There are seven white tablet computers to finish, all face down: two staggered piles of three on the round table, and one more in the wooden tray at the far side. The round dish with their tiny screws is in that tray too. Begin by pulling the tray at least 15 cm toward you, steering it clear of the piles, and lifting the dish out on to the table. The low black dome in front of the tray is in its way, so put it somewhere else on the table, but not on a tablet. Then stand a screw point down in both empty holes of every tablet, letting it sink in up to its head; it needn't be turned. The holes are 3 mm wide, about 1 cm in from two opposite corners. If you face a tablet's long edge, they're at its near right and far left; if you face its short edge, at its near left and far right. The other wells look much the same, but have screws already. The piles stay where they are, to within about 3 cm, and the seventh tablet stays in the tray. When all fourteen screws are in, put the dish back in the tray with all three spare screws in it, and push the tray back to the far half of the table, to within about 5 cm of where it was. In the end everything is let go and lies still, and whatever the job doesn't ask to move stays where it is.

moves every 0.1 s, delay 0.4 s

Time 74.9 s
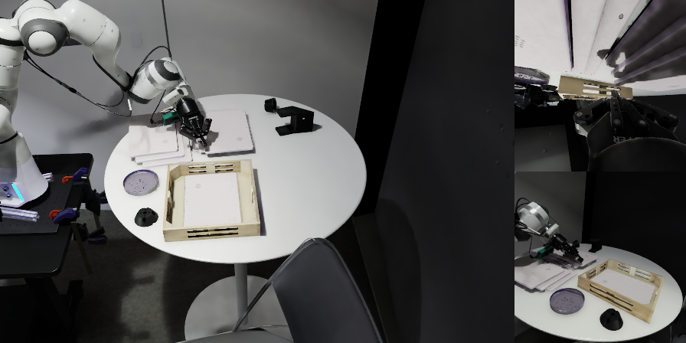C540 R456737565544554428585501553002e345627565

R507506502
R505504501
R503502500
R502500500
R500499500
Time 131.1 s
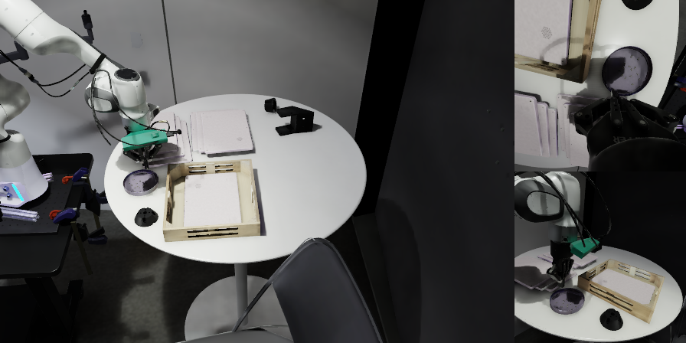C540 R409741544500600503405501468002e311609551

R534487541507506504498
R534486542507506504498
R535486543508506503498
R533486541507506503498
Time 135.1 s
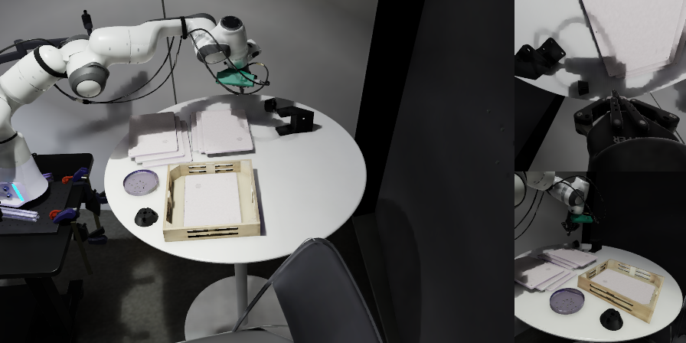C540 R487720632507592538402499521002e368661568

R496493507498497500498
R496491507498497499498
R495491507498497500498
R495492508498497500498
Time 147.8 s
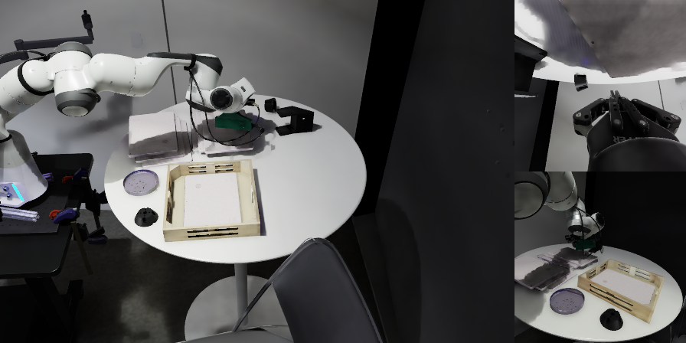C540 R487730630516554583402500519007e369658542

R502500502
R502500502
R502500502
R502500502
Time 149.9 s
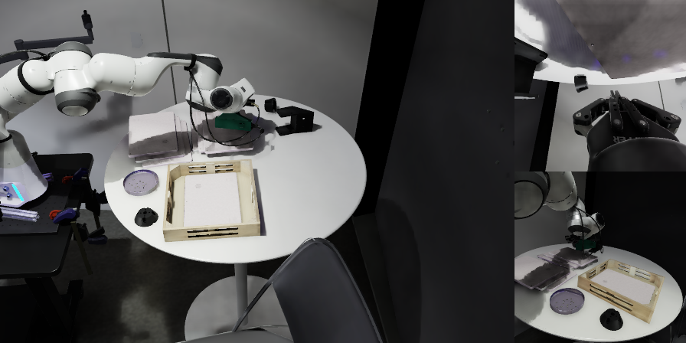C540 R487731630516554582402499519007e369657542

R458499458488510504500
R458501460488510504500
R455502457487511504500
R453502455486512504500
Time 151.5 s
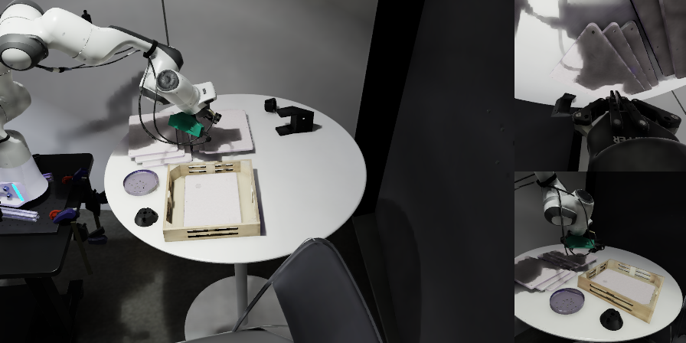C540 R462730595532578553416498555007e342623542

R458505458488510506500
R457505458488510507500
R456505457488510507500
R458505461489509507500
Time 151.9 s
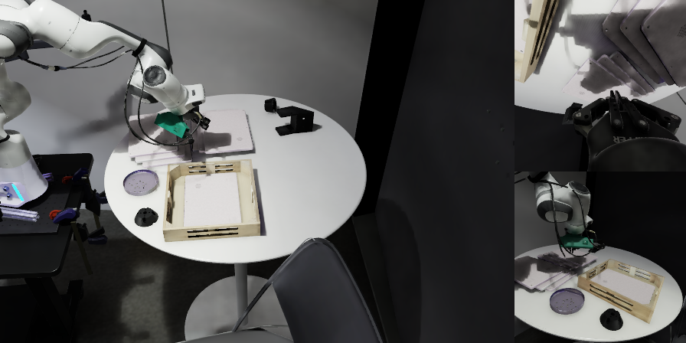C540 R454730584533584544423497564007e333618545

R456505460489510508500
R454504460490510509500
R456504463491509509500
R455504461491509509500
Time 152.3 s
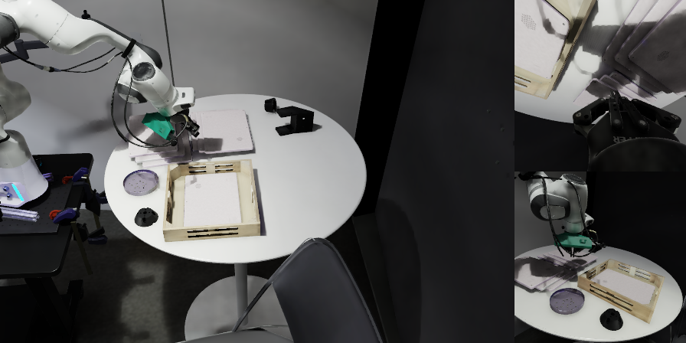C540 R447730573532589533431498572007e326614548

R454504459491510510500
R457505461491509509500
R456505459491509510500
R455506457491510510500
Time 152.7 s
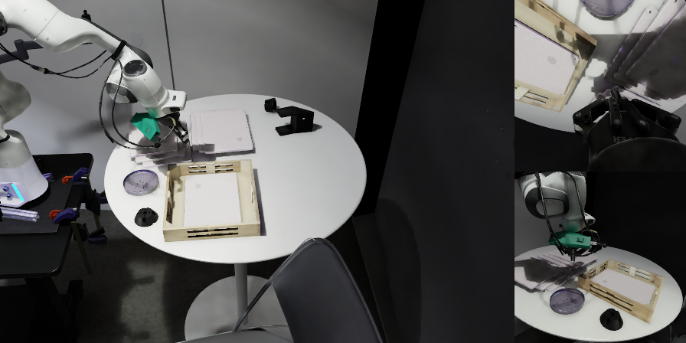C540 R439730563529593524439498579007e319612550

R457506460492509510500
R456506459492510510500
R456505458492510511500
R458505461493509510500
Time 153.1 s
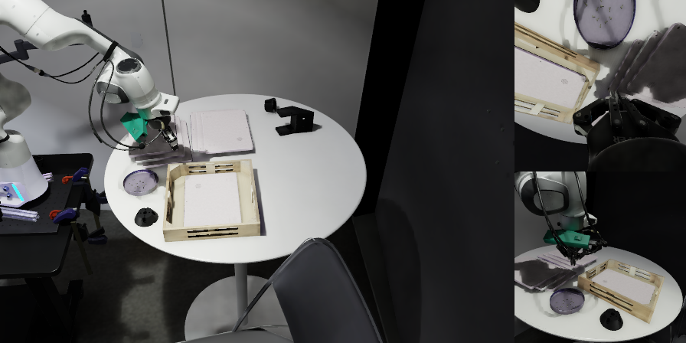C540 R431730553523596516447498585007e314610551

R461508464493509510500
R464511469493509510500
R468513473493508510500
R472512479494506508500
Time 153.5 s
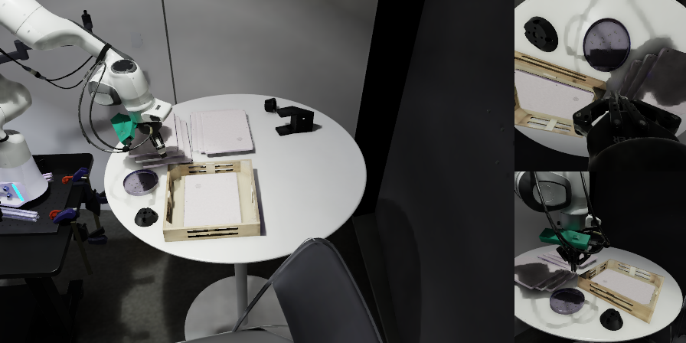C540 R423730543516598510457498590007e310609552

R477514483495505507500
R481515487496505507500
R483517489496504507500
R485518491497503507500
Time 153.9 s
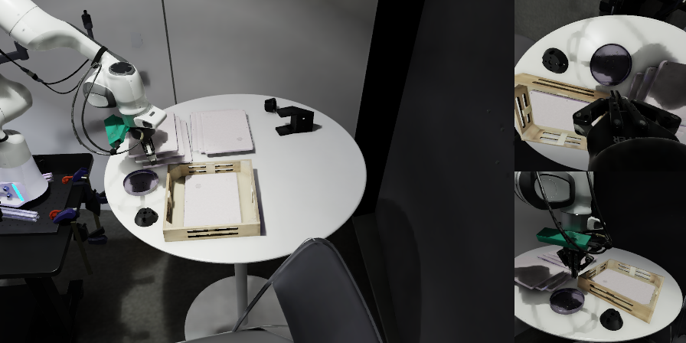C540 R416731535509599505465498594007e309609552

R488519493497502505500
R490519494498501504500
R491517494498500504500
R492515494498499503500
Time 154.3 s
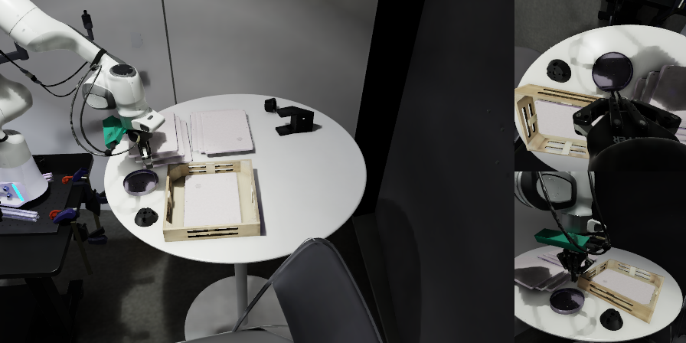C540 R413733532505600502471499596007e309609551

R494512494498499502500
R494510495498499502500
R495509495
R495509495497499501500
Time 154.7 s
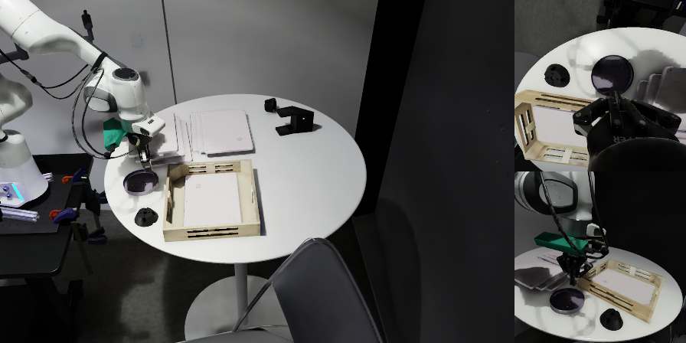C540 R412736532502600502473499596007e311609550

R495509495497499501500
R496508496
R497506498
R498504499
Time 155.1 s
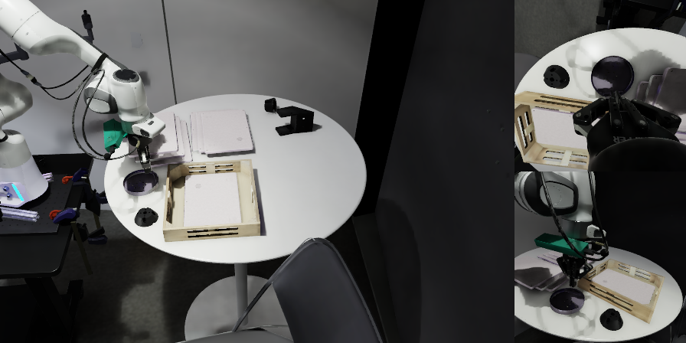C540 R412737532501600502473499596007e311609550

R498502500
hold
hold
hold
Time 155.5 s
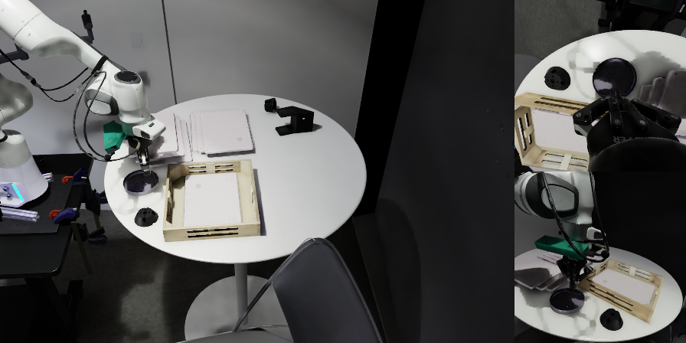C540 R411738531500600500472500596007e312610549

R499498499
R499498499
R499498499
R499498499
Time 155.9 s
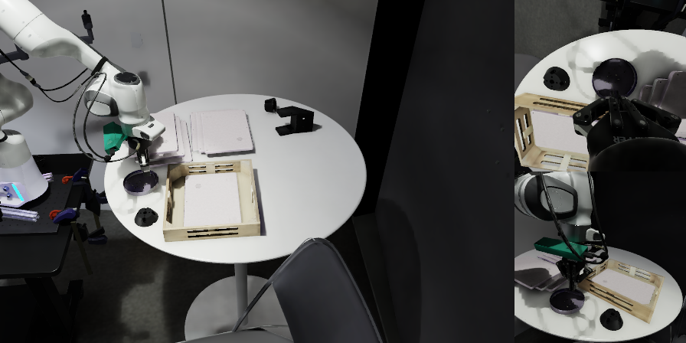C540 R411739531500600500472500596007e312610549

R499498499
R499498499
hold
hold
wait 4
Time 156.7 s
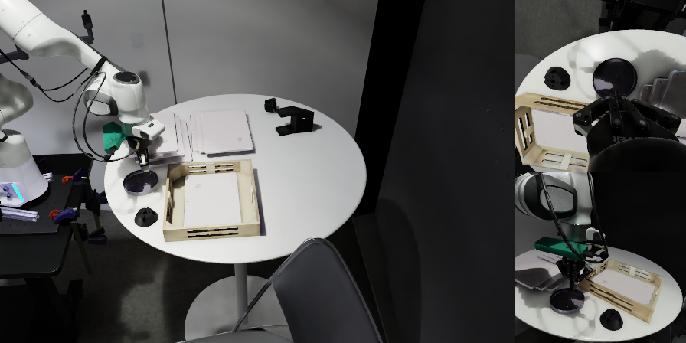C540 R411739531501600499472501596007e312610549

R500508500501499500500
R500515501
R500520501501498500500
R502520501
R504520501
R505518501
R506517501
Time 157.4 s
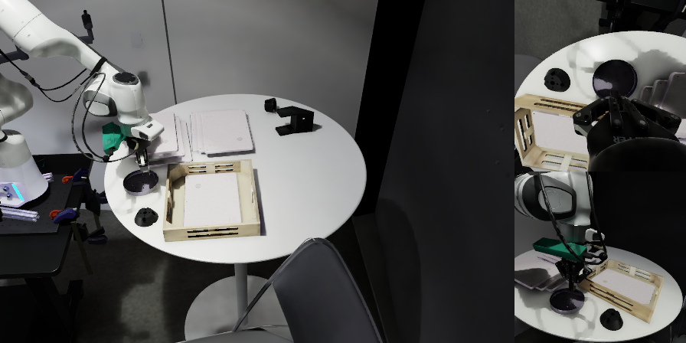C540 R410740530501600499472501596007e312610549

R506515501
R505512501
R505509501
R505507500
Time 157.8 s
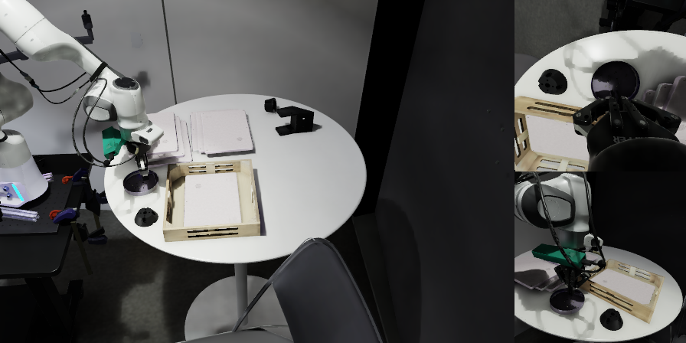C540 R409744531500600499471501596007e314610548

R505506500
R505505500
R505505501
R504504501
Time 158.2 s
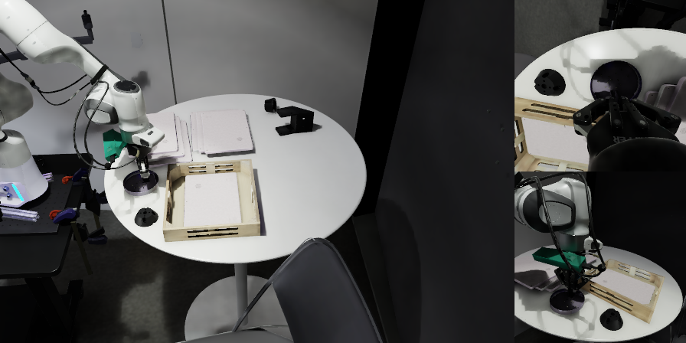C540 R409746531500600499471501596007e315610547

R504502501
R503501500
R503500500
hold
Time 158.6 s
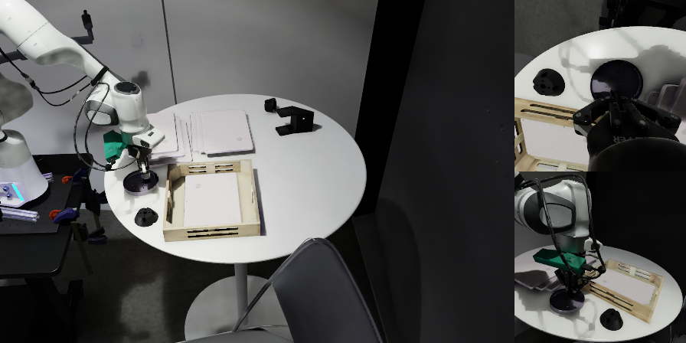C540 R410747531501600500471501596007e316611546

hold
hold
R499501500
hold
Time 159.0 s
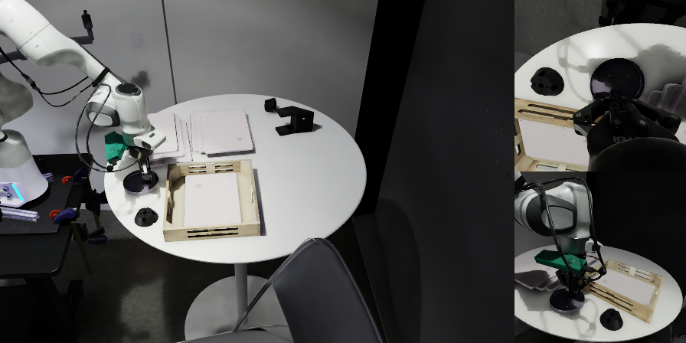C540 R410748531501600500471500596007e317611546

hold
hold
R499501500
hold
R499502500
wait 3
R500501501
hold
R500502501
hold
